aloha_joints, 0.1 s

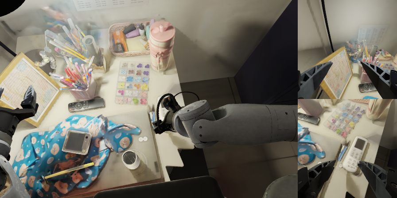R joints -30 -31 -6 -134 113 22 -61, 298 -83 75, 36 22 -91, 38 -92 -7, 64. L joints 113 -83 -127 -136 -10 45 -31, 393 351 244, 94 -3 -34, -4 -100 0, 78. Camera 82 5 827, 37 -5 -93, -13 -99 0
[1.978, -1.453, -2.210, -2.377, -0.181, 0.786, -0.545, 0.99, -0.531, -0.549, -0.100, -2.343, 1.971, 0.387, -1.062, 0.82]

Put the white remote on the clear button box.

[1.978, -1.453, -2.210, -2.377, -0.181, 0.786, -0.545, 1.00, -0.545, -0.623, -0.072, -2.301, 2.074, 0.279, -1.205, 0.81]
